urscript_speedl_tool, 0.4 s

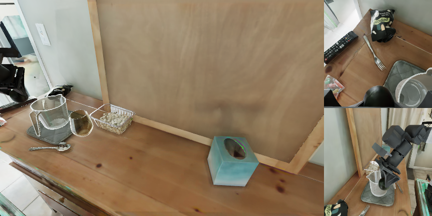R -601 356 583, -9 79 61, 99 1 12, 47. Camera 531, 2 56 83, 100 -4 0

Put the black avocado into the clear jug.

speedl(in_tool([0.053, 0.133, -0.011, -0.17, -0.06, 0.25]), a=5)
rq_move(112)
